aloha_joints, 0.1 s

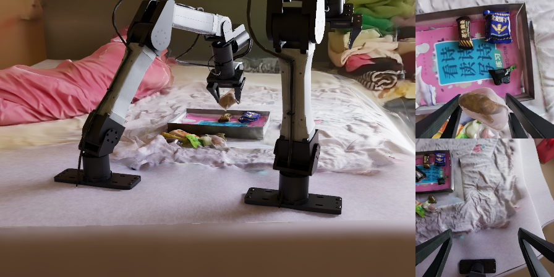R joints -12 76 99 -85 -5 -11, 268 -273 309, 48 -1 -88, -1 -100 1, 98. L joints -26 126 115 -58 -8 -23, 471 24 112, 37 -3 -93, -4 -100 1, 62. Camera -917 -303 420, 92 26 -29, 27 -96 0
[-0.462, 2.206, 2.011, -1.016, -0.143, -0.395, 0.63, -0.212, 1.324, 1.734, -1.487, -0.093, -0.188, 1.00]

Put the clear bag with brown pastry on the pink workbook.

[-0.517, 2.462, 2.427, -1.108, -0.097, -0.356, 0.58, -0.212, 1.324, 1.734, -1.487, -0.093, -0.188, 1.00]
